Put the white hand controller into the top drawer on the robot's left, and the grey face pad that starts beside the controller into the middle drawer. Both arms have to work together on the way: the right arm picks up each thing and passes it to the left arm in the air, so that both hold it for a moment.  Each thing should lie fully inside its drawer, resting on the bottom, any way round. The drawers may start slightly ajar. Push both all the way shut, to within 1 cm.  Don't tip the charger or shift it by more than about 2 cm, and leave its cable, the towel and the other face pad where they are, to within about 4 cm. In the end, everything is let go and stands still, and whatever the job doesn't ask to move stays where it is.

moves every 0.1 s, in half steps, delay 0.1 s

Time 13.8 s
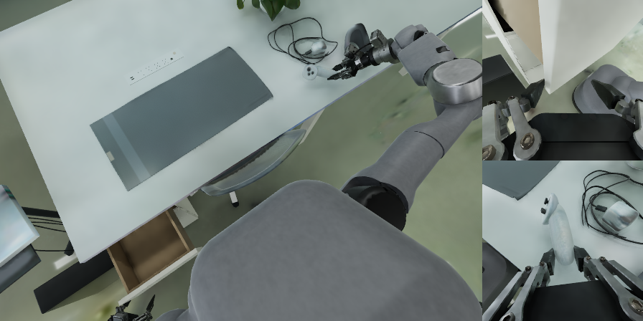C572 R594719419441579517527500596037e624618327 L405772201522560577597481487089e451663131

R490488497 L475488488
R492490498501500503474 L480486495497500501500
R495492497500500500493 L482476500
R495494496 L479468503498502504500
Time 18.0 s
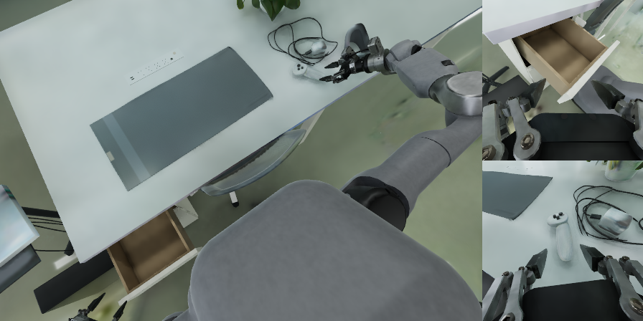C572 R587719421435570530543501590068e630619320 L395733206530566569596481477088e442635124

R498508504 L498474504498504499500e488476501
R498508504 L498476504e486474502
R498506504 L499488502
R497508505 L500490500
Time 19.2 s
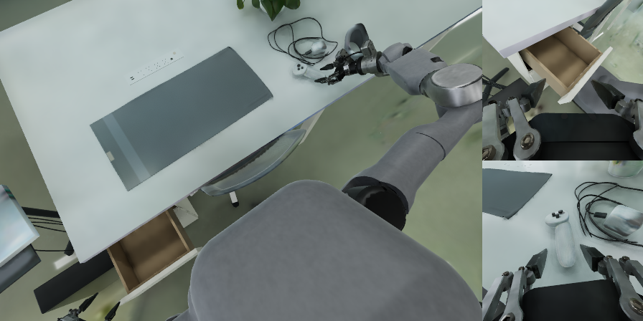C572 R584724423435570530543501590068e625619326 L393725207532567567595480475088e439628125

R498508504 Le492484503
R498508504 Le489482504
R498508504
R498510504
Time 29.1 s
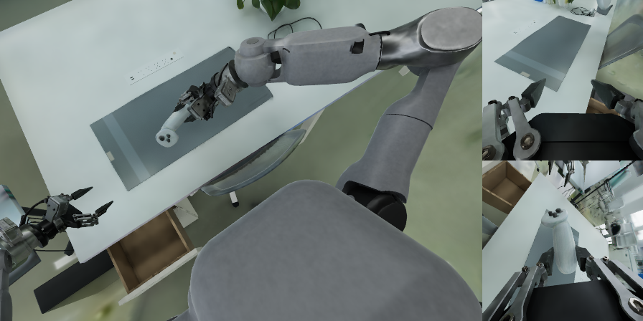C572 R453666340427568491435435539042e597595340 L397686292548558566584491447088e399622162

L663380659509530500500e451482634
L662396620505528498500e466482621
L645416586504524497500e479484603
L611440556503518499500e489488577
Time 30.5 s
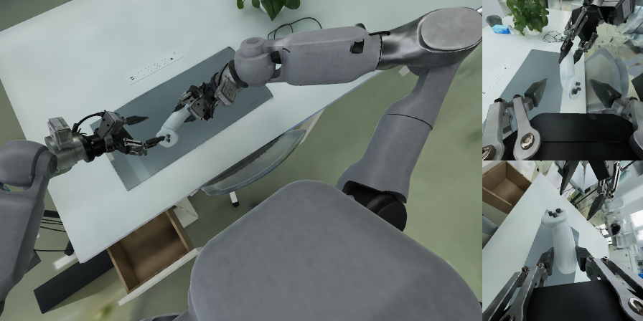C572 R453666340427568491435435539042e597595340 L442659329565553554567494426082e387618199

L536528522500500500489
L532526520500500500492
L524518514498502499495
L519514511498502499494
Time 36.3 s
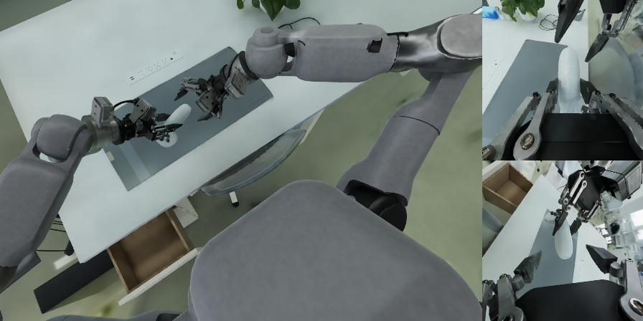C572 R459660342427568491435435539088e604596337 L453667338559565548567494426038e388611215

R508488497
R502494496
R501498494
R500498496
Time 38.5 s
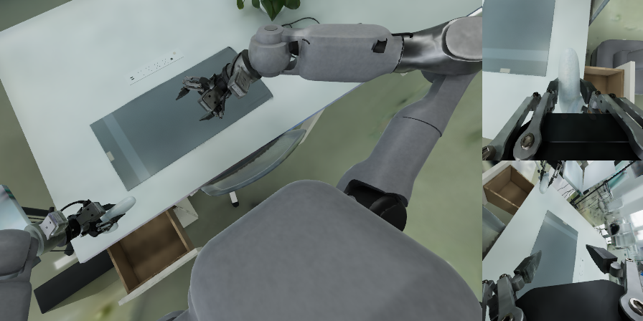C572 R461659341427568491435435538088e606596336 L402706270534586538564509424038e401621158

L539590355487512498490e574564416
L550574393493510497490e564560437
L543552425495510497490e550544457
L530530457497506496490e531528477
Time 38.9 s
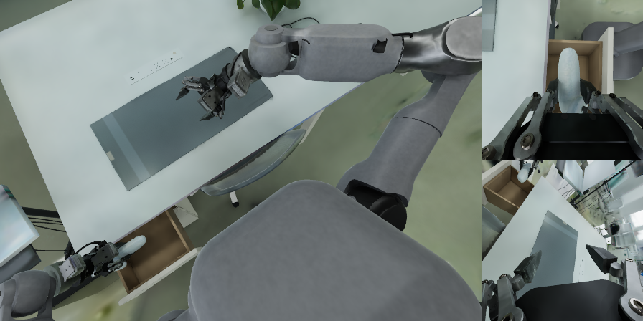C572 R461659341427568491435435538088e606596336 L408723242536589528558502418038e414632142

L515512487e512512493
L505504498
hold
hold
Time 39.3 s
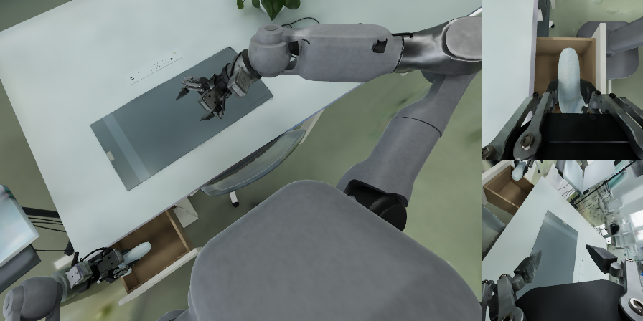C572 R461659341427568491435435538088e606596336 L411726239538588527557501418038e417635139

hold
L500504500e500502500
L495518497500498500490e502510501
L490536497500496500490e504520502
L488554497500494500490e505530504
L490568497500494500490e504538506
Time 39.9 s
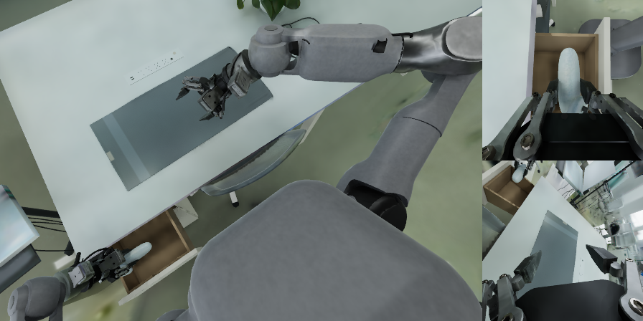C572 R461659341427568491435435538088e606596336 L410731239537589528558502418038e418638140

L496578500e501544512
L502584505499498497490e498546517
L507586508e494546522
L513584511501502498490e493544523
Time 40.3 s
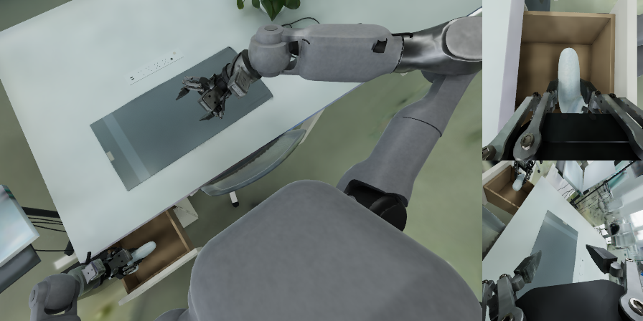C572 R461659341427568491435435538088e606596336 L409746239537588529559502419038e418646142

L516576512e492540525
L514562511498504499490e490534524
L511546510497506501490e491526522
L506528510e493516514
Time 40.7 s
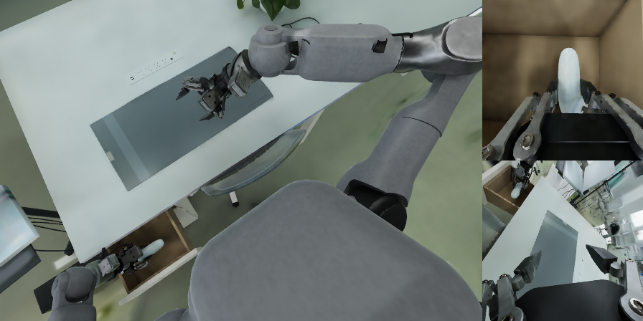C572 R461659341427568491435435538088e606596336 L412760241538588527557501418038e416653147

L503512504e497506505
hold
hold
hold
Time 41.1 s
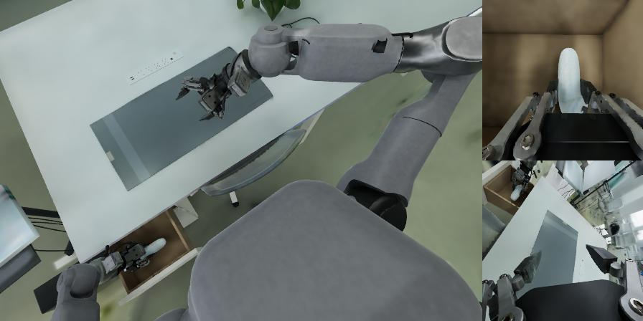C572 R461659341427568491435435538088e606596336 L412763242538589527556501417038e416655148

hold
L500506500
L500512500
L500520500
L500526500
L500522500
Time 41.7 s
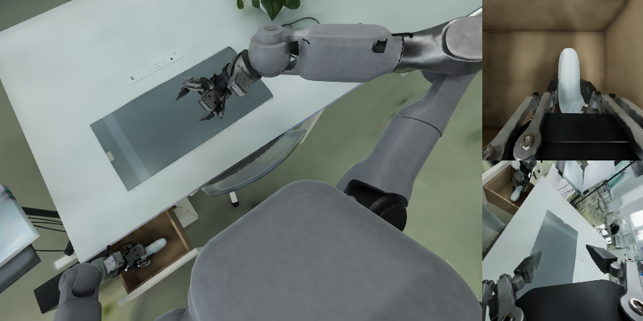C572 R461659341427568491435435538088e606596336 L412766242538589527556501417038e416657149

L500516500
L499506502500500500524
L500502500500500500524
L500500500500500500522
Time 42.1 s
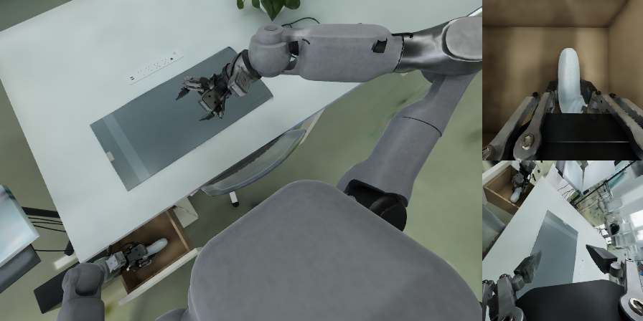C572 R461659341427568491435435538088e606596336 L412768242538589527556501417045e417659150

L500500500500500500509
L494484495
L487468489
L478436481501494498500
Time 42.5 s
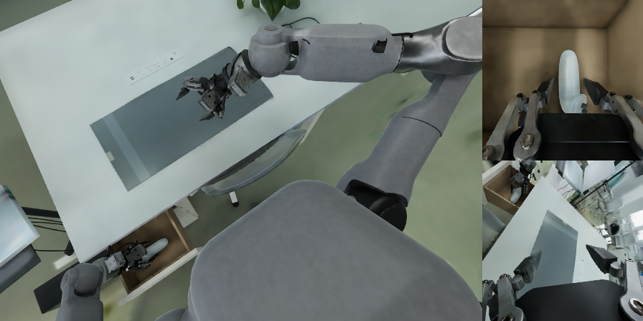C572 R461659341427568491435435538088e606596336 L411766242538589527556501417060e416656149

L480414473503488495500
L483410467503480495500
L496442476502486496500
L502434472501480494500
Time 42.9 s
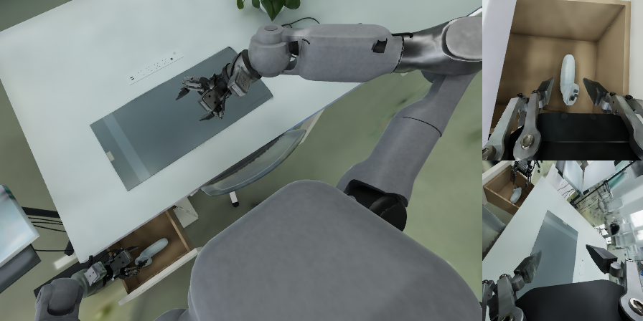C572 R461659341427568491435435538088e606596336 L407751238537586534564502424060e415640143

L505418467505470489505
L500416462507466490505
L507446457507468490508
L514470453506472492505
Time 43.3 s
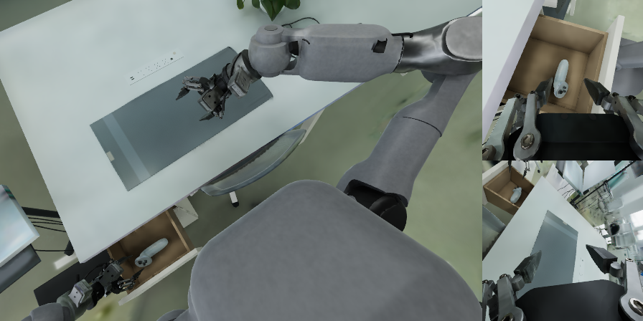C572 R461659341427568491435435538088e606596336 L408737231536583543578499438065e432643131

L521490443504474491508
L521494443505476494506
L522498442505476494508e581482470
L523498442504476491506e575474474
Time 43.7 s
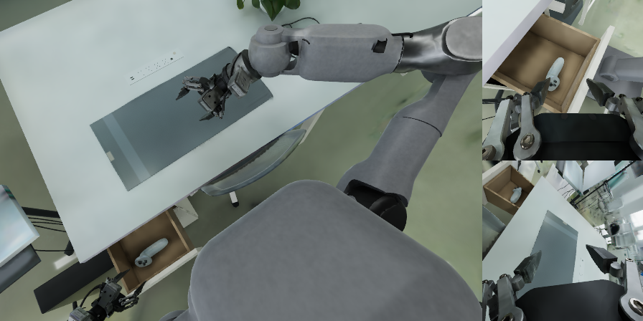C572 R461659341427568491435435538088e606596336 L412734220531579553588497453073e451646124

L523500438503476490508
L522498440504476491506
L521498439503476493508
L521500439503476493505
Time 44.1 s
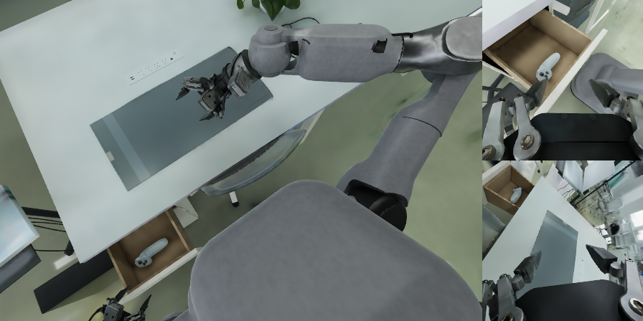C572 R461659341427568491435435538088e606596336 L416733209526575561595493468082e467642120

L518504444503478493505e554472493
L516510448503478493500e542470496
L512528461501486494500
L508544475500492496500
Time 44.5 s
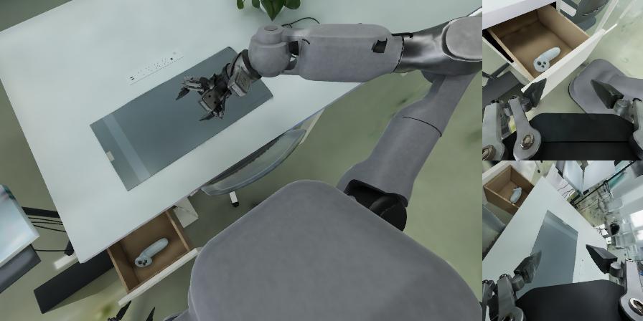C572 R461659341427568491435435538088e606596336 L419735199520572566598489482087e477639119

L500554491
L496560498
L496562503
L497562501
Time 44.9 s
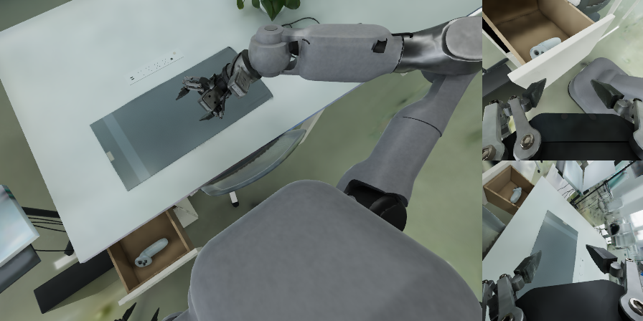C572 R461659341427568491435435538088e606596336 L419745197519572567598489485087e476643120

L497562501
L496564500
L496564500
L496564500
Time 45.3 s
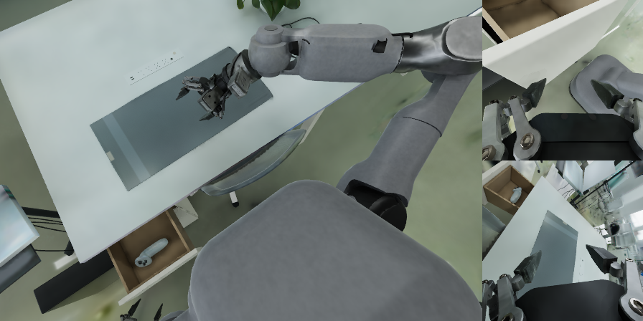C572 R461659341427568491435435538088e606596336 L418758197519572567598489484087e472650122

L494558504
L491552509
L482536523503498499500
L475522534
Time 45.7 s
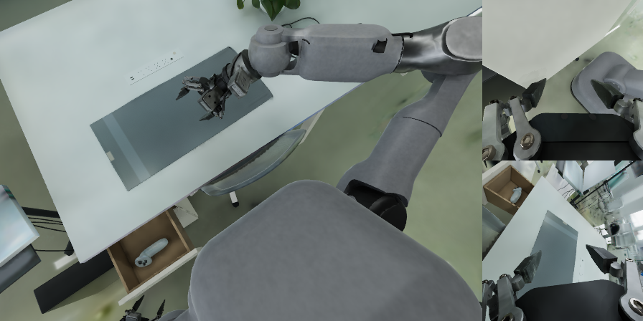C572 R461659341427568491435435538088e606596336 L417768199519572567598488485087e469658125

L467510546504498500500
L462502555506498501500
L458496560508496502500
L458496560508496502500
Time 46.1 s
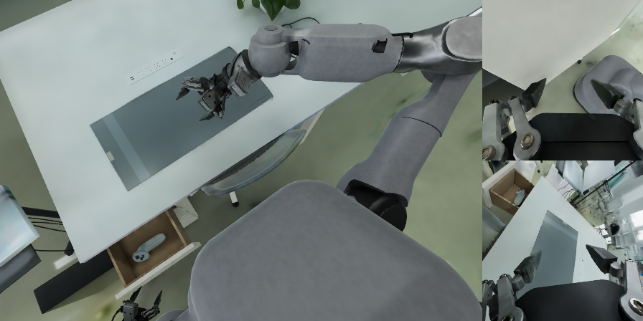C572 R461659341427568491435435538088e606596336 L411771207519570569598488486087e464663128

L458496560508498502500
L458496560508498502500
L461496559506496501500
L461496559506496501500
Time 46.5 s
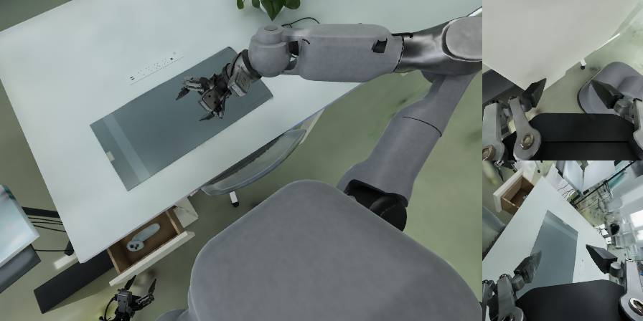C572 R461659341427568491435435538088e606596336 L405771217517567572599489487087e459669132

L459496558507498503500
L459496558508498502500
L459496558506498501500
L459496558506496501500
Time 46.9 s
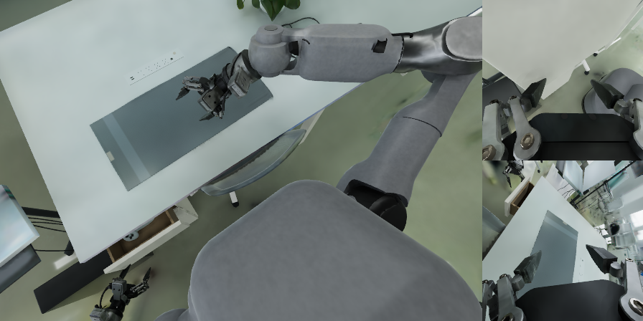C572 R461659341427568491435435538088e606596336 L398771228516564575599490488087e454675137

L461496559506496501500
L461496559506496501500
L460496556506498501500
L460496554506498501500
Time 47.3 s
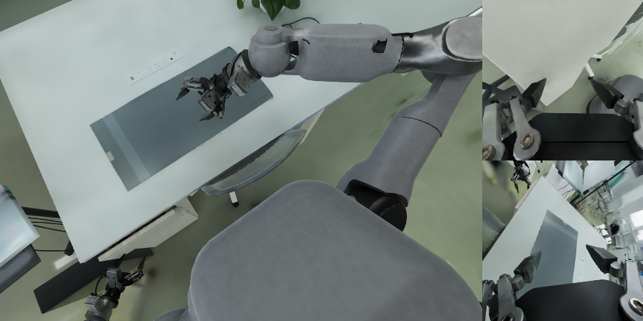C572 R461659341427568491435435538088e606596336 L391771238514561578599490490087e449680143

L466496548
L469496541504498502500
L476496531
L482496523
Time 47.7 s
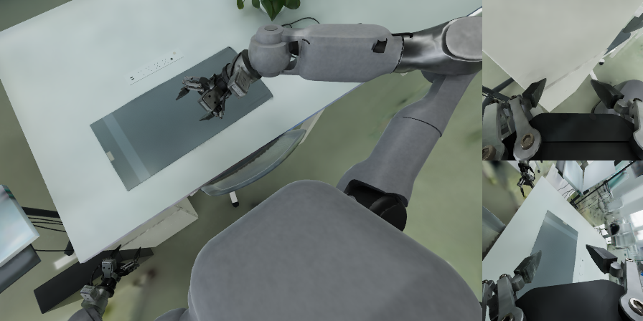C572 R461659341427568491435435538088e606596336 L385771246513559579599491490087e445683149

L489496513
L492496507
L492500494
L490500484
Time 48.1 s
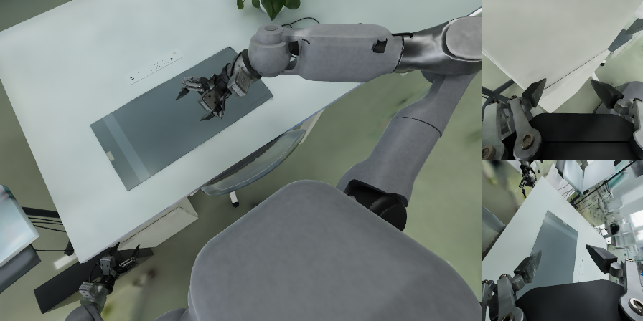C572 R461659341427568491435435538088e606596336 L384771248513559580599491491087e444684150

L482506469497504501500
L473512458496506500500
L461518461493510501500
L457522466492512503500
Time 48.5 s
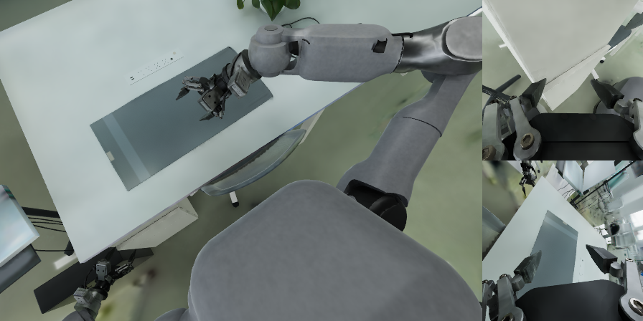C572 R461659341427568491435435538088e606596336 L380772243515560578599492487087e440683152

L461532479491514505500
L476542486490514502500
L487530494493508501500
L490524497495506502500e473494520
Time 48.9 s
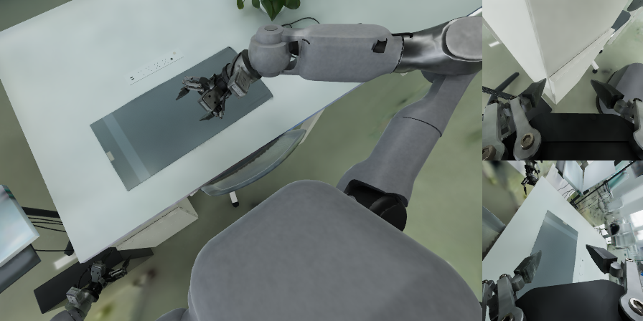C572 R461659341427568491435435538088e606596336 L374778239521565573597493478087e431683159

L496526498495508502500e473494518
L497526501496506500500
L496522498496504500500
L498516499497504501500
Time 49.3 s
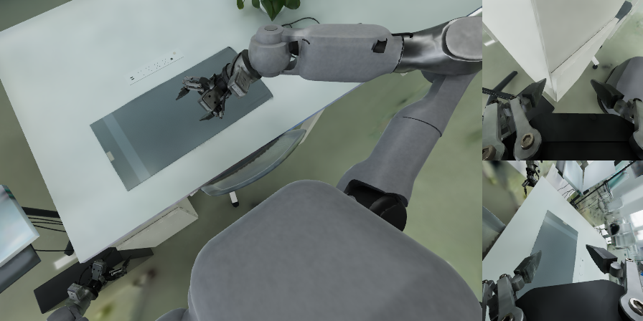C572 R461659341427568491435435538088e606596336 L373783239523567570596494474087e427683162

L500512500
L502512501497504501500
L502512501
L501510503497504501500
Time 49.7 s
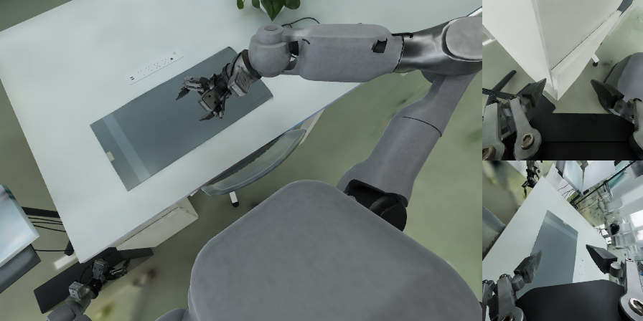C572 R461659341427568491435435538088e606596336 L372785239524569568596494472087e426684165

L500512500
L502508501
L503504499e491494500
Le492492498
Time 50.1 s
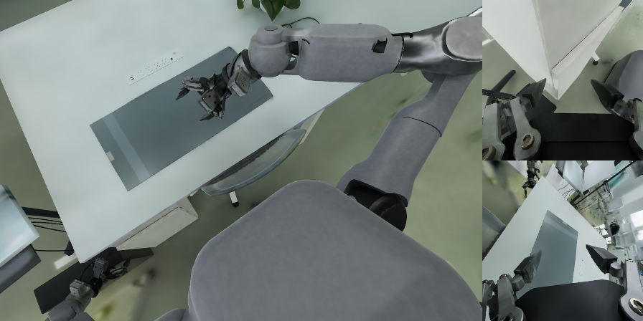C572 R461659341427568491435435538088e606596336 L372787239525569568595494471087e425684167

L500502496
hold
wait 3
R499496506496504503500e504502497
R500490522489512510500e517508493
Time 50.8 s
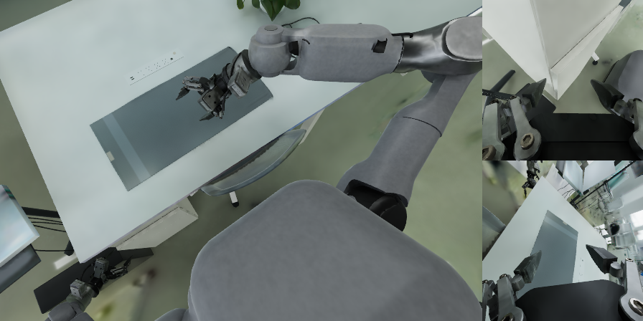C572 R461659341427567491435435539088e606597335 L373787239525570567595494470087e424683166

R506482552479526521500e535516483
R515476587468540529500e550526475
R530474621460554536500e560536467
R551478656457566544500e566546461
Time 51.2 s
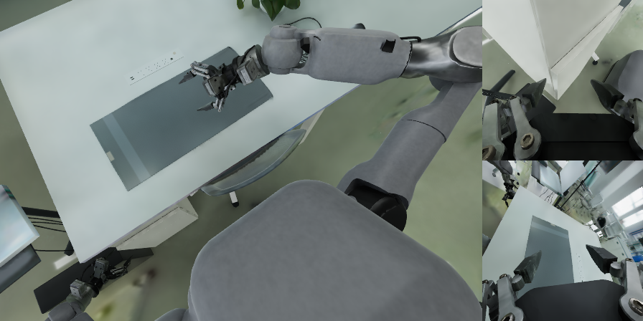C572 R461654353415552497457435562088e613600332 L373787239525570567595494470087e424683166

R583492682453574546500e569554453
R617516699451582545500e566562450
R651546702450586543500e561566447
R675580680450586538500e554568448
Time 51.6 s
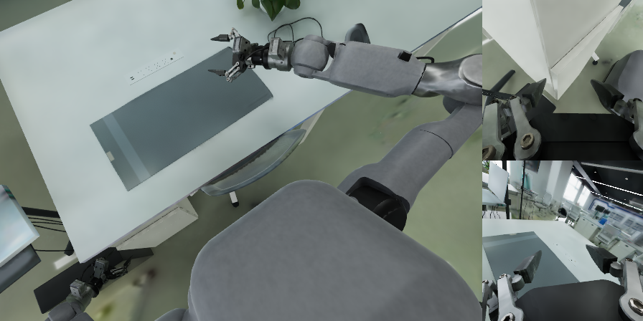C572 R479652390409526533519457588088e626611323 L373787239525570567595494470087e424683166

R686610652454582531500e547568449
R680626611457574526500e535562455
R662628574462562519500e528552460
R622608541470544512500e519546469
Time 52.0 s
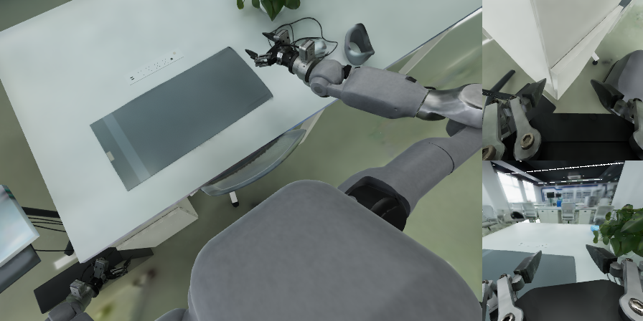C572 R515672418434525570571493570088e634623314 L373787239525570567595494470087e424683166

R570564521483526507500e511530481
R530524508495512502500e503512493
R506506501
hold
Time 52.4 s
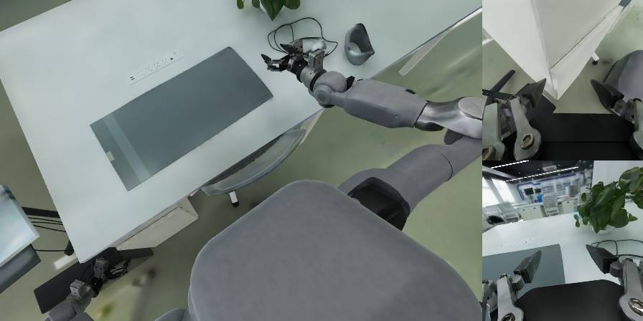C572 R528684422445530578582504557088e636628311 L373787239525570567595494470087e424683166

hold
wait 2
R514500513497504501500e501502498
R553496546496520503500e501506498
R609490588494540504500e501508498
